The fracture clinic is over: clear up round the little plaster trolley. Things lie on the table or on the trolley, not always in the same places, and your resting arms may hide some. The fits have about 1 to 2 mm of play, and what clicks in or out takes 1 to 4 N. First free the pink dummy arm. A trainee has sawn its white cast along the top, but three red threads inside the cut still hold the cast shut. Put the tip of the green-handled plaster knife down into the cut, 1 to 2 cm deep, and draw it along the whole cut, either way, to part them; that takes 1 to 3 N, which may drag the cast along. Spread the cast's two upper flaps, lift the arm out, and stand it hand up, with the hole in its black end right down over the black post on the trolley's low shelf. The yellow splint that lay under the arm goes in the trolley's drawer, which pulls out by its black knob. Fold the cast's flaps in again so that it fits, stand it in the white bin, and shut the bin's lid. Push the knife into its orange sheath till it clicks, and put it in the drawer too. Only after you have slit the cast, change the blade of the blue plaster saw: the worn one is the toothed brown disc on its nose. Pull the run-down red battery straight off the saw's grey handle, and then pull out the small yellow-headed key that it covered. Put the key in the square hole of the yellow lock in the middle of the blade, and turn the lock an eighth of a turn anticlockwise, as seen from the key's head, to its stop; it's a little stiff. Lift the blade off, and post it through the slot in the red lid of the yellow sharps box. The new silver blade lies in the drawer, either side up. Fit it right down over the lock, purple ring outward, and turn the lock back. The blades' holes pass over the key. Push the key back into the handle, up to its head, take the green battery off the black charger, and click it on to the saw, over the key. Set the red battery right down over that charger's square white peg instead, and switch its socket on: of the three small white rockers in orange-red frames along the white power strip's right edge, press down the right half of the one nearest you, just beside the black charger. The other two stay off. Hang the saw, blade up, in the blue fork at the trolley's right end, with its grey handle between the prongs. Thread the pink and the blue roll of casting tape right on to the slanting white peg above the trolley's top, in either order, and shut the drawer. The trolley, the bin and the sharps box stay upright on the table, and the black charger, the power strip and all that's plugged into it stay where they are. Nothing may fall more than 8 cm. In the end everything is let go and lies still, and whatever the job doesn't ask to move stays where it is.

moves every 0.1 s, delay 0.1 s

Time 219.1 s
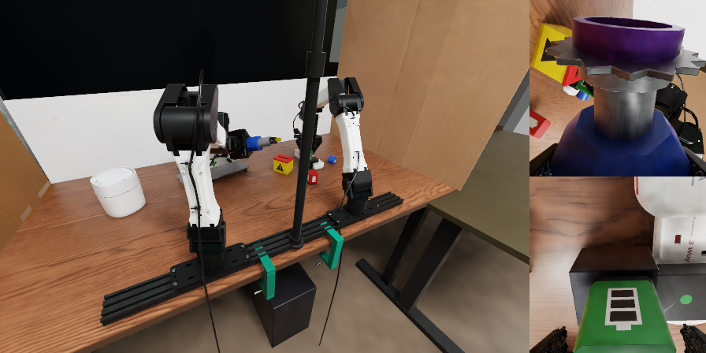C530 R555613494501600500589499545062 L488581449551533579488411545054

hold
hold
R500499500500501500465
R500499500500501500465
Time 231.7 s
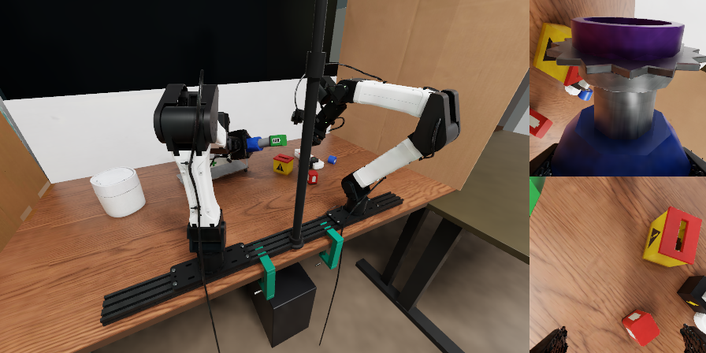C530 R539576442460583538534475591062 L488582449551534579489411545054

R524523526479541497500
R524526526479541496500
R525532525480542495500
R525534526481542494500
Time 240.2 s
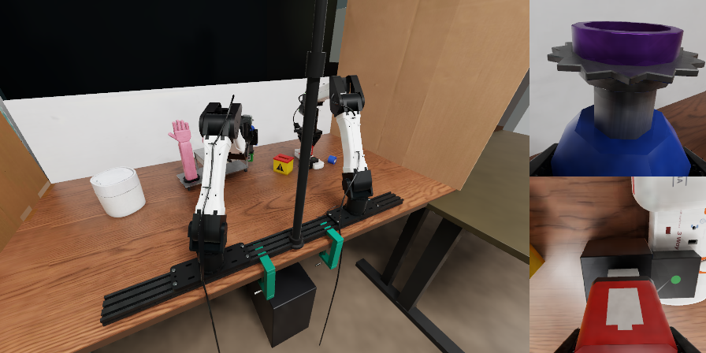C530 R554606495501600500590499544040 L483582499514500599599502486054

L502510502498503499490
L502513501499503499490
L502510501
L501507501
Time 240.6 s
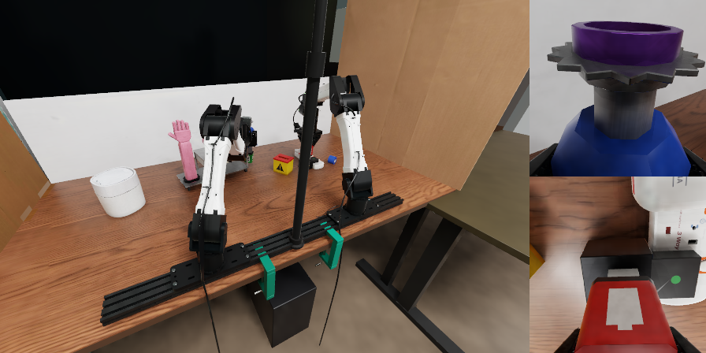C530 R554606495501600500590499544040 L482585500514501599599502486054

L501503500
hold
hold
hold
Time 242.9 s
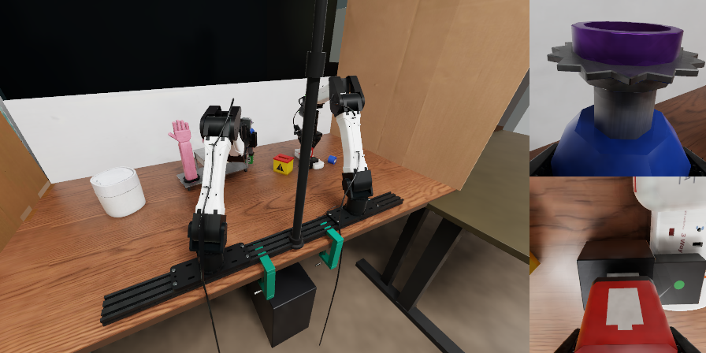C530 R555608494501600500589499545040 L483586500517501599599501483054

R499503499
R499503500
R499504500
R499506500499500499490
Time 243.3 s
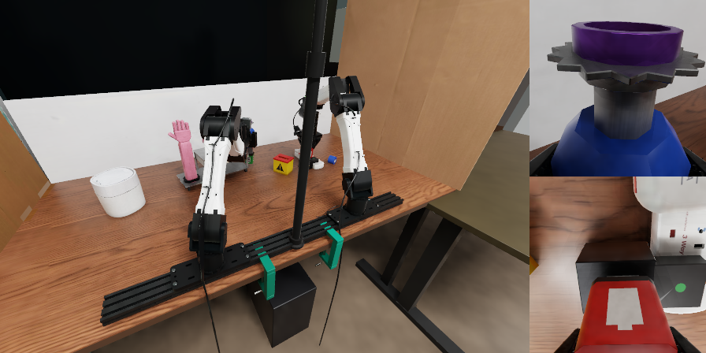C530 R555609494501600501589499545040 L483586500517501599599501483054

R499509500
R499512500
R498514500498500499490
R498510500
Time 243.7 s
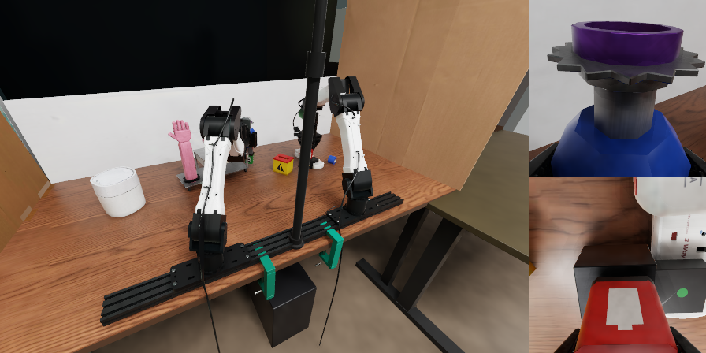C530 R555611495501600500589499545040 L483586500517501599599501483054

R498507500
R498504500
R498503500
R498503500
R498503500
R498502500
R498502500
R498502500
R498502500
R499502500
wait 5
R500501500499500500519 L500500500500500500523
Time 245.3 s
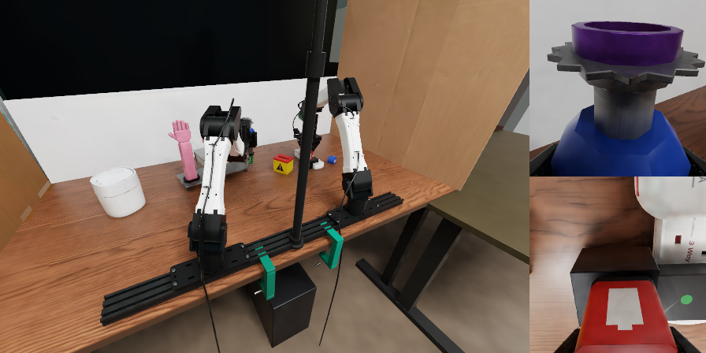C530 R555613495502600499589499545040 L483586500517501599599501483054

R500501500499500500519 L500500500500500500523
R500500501500500500513 L500502500499500501515
R499492502 L500507499
R499490503 L500507499
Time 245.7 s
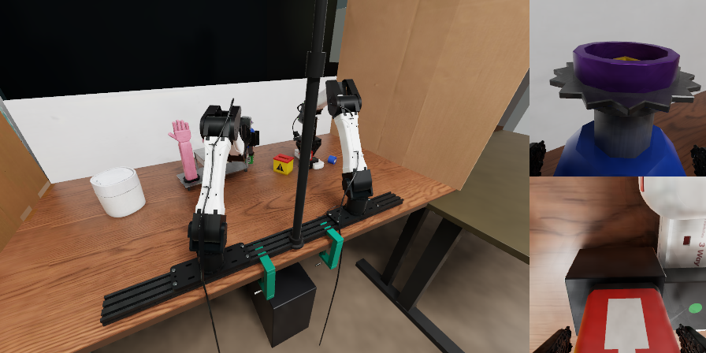C530 R555616494502600496589500545057 L483584501517498599599501483075

R499490503 L500507499
R500473503 L497507479
R501456502 L493508459
R505443506505503504500 L486503437497499501500
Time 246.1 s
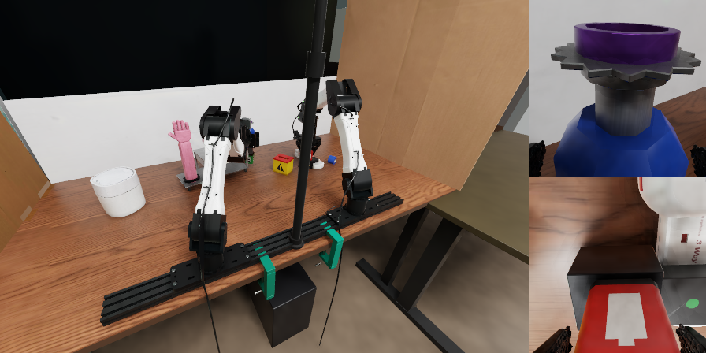C530 R555613494503600495589500545057 L482588497517501599599501483075

R509438509508505507500 L481485429499499500500
R525462516512512514500 L475483426498498500500
R538488521514518520500 L472481427498498500500
R543520516511520523460 L472481427498498500500
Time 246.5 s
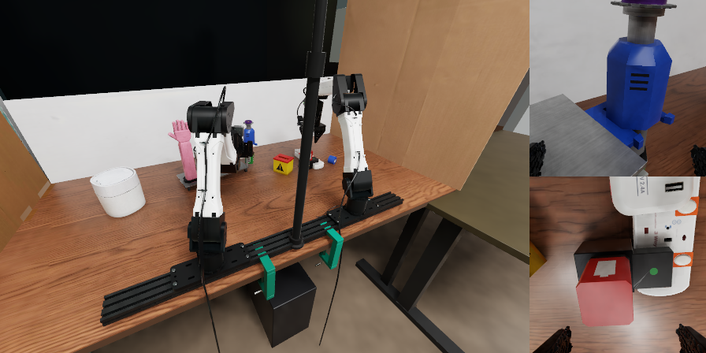C530 R559598499495600507592502538057 L474589474512507599599501488075

R538542507506518523460 L472481427498499500500
R522544499503513520463 L474485427496499501500
R512535496501509517482 L475487427496500501500
R501530495500504512500 L476487428497500501500
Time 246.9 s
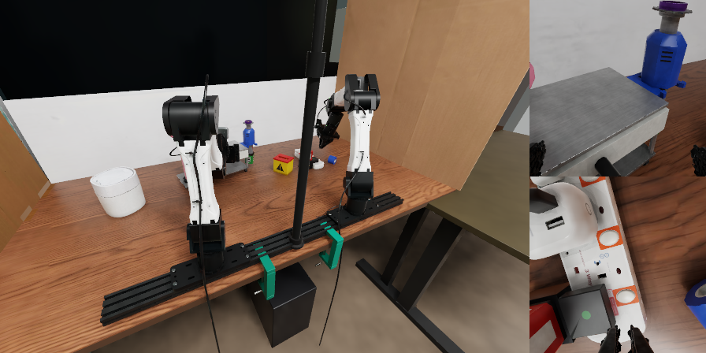C530 R574609506480595522597516521002 L461584450506513599600499494075

R497532494499502509500 L477487428497501502500
R496527491496501506500 L479489428497502502500
R498521489495501505500 L480489429498503503500
R499516491495501504500 L488491443499505503500
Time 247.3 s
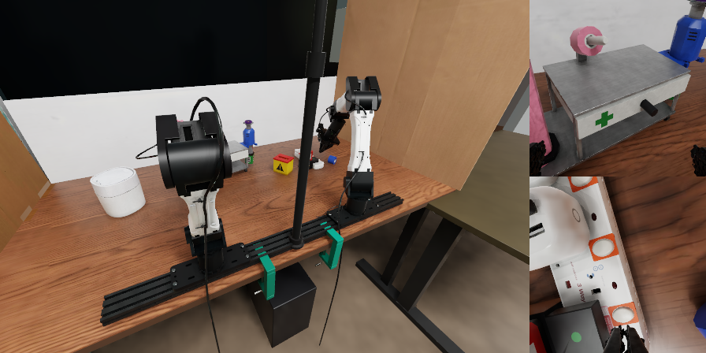C530 R574614506474593525596521519000 L448581425497521598600498503075

R499514491496501503500 L497494456499507503500
R500514492496501503500 L507499476500509503500
R500514492496501503500 L512499490501509503500
R500511493496501502500 L513501498501509502500
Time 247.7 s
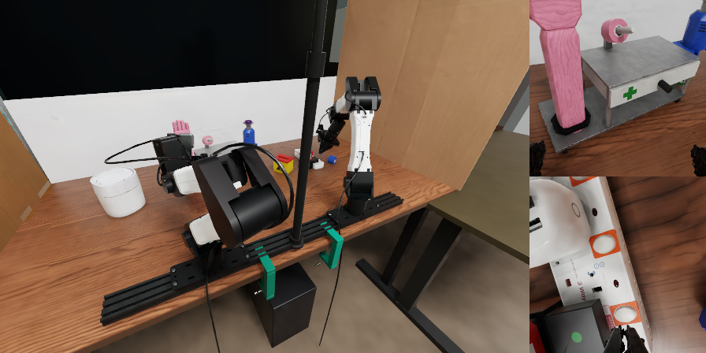C530 R573616505473593524596522519000 L442578411496522597600499504075

R501507496 L510502499500506501500
R501503498 L507502499500504501500
R501502499 L506502499500503501500
L505502499
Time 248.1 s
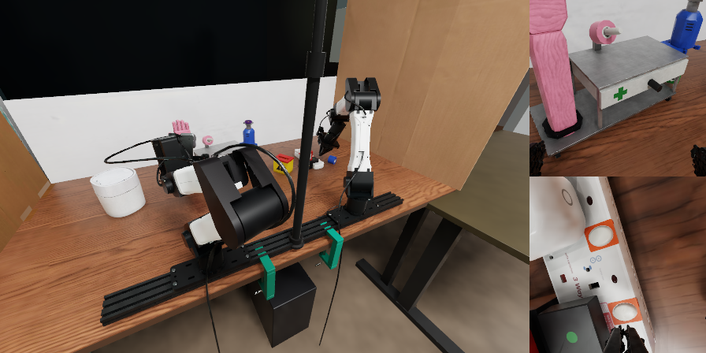C530 R573618504472593522595524518000 L444578411500522598600500500075

L504503499
L502503499
L502504499
L501503500
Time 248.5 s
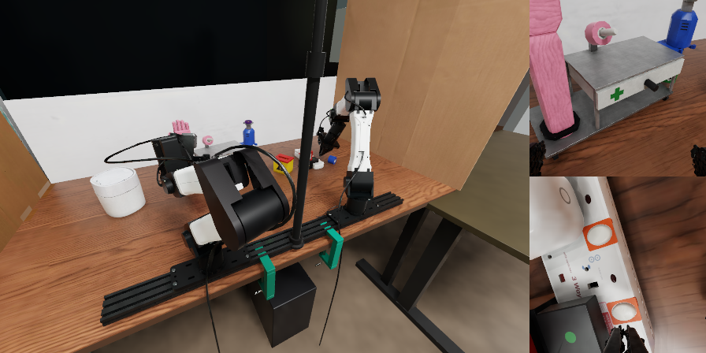C530 R573618504472593522595524518000 L445578411502521598600501498075

L500502500
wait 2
R499504500
R498509500
R498511500500499500500
R498511500
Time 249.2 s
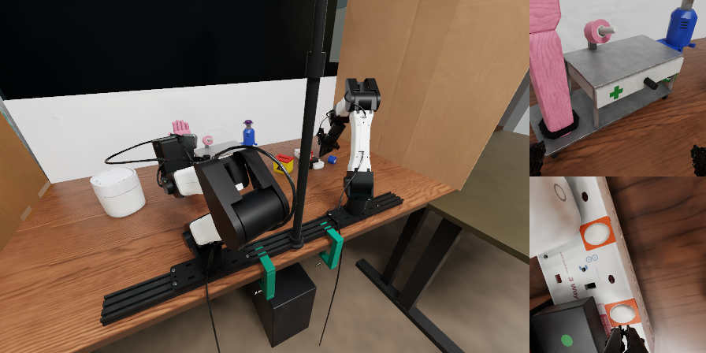C530 R573620504472594522595524517000 L445578411502522598600500498075

R498509501
R498509502
R498506501
R498503501
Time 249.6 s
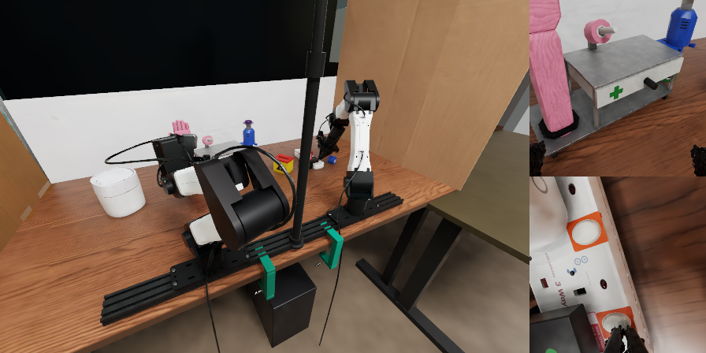C530 R574623504472594521595525517000 L445578411502522598600500498075

R497502500
R497502500
R497502500
R497502500
R497502500
R498502500
R498492500
R498483500
R498477501
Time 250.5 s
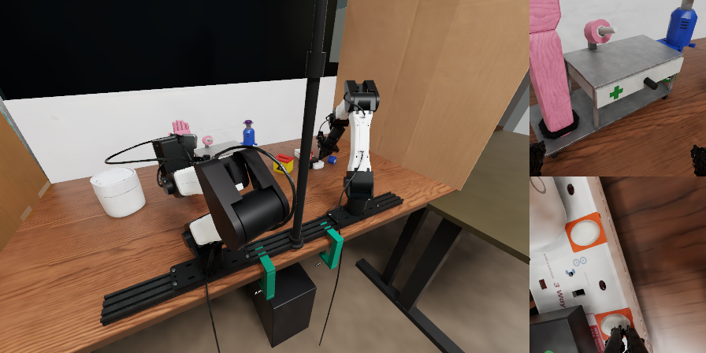C530 R574623504472594521595525517000 L445578411502522598600500498075

R499470504
R500470510506499500500
R500471514508499499500
R500473513508499499500
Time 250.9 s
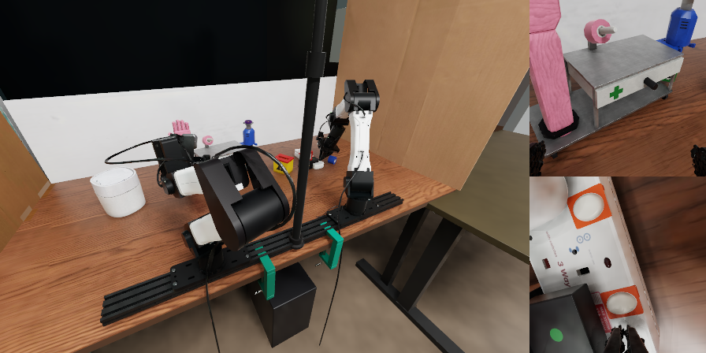C530 R573623501472595515595526515000 L445578411502522598600500498075

R500473513508499499500
R500473513508499499500
R500473513508499499500
R500476511507499499500
R500486506504500500500
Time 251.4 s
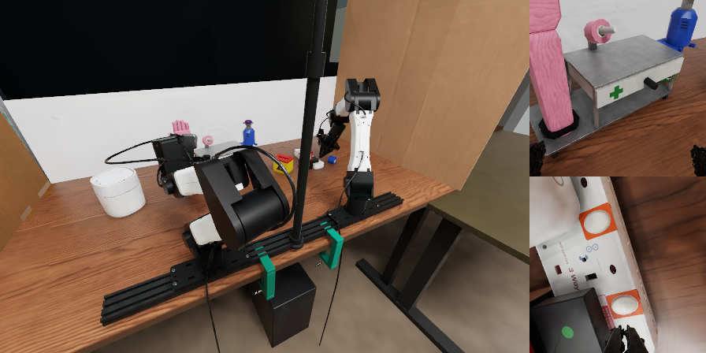C530 R573618503472594520595525517000 L445578411502522598600500498075

R500496501
R499502499
R499502499
R499502500
R500502500
R500502500
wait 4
R500502499
R500502499
R500502499
R500502499
R500502499
R500502499
R500502499
R507487495
R515472491500499500500
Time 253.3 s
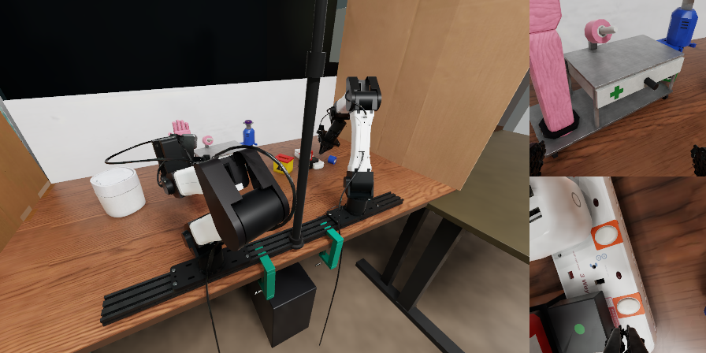C530 R573615504472593521595525517000 L445578411502522598600500498076

R527465494509490504500
R534461500520481507500
R535469500527474509500
R529479498530470509500
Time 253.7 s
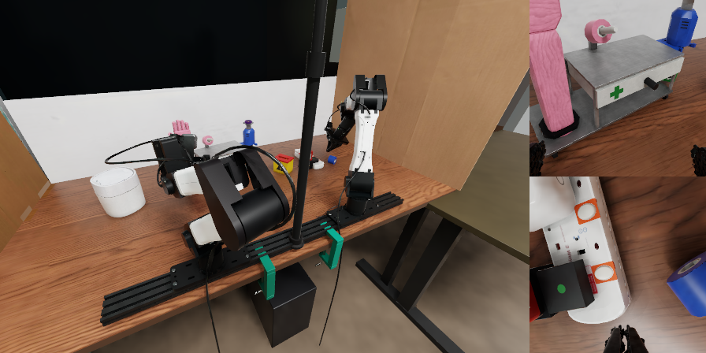C530 R583609501465591523593529524000 L445578411502522598600500498076

R524493496533468508540
R521503492535469506540
R520513491536471504540
R519522490536474503537
